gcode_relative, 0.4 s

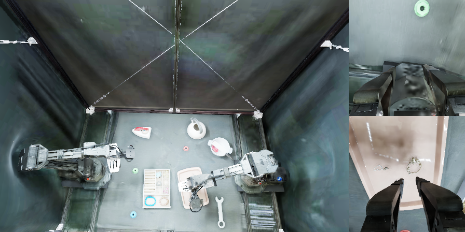R -73 -103 50, 1 0 -100, -16 99 0, 17. L 35 318 131, 0 0 -100, -98 -22 0, 40. Camera -221 12 1251, 44 -1 -90, 2 -100 2

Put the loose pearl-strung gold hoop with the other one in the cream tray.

T1 G91 G1 X-0.2 Y-0.3 Z-16.6 A0.0 B0.0 C0.0 S16.3
T2 G91 G1 X0.0 Y0.0 Z0.0 A0.0 B0.0 C0.0 S40.0
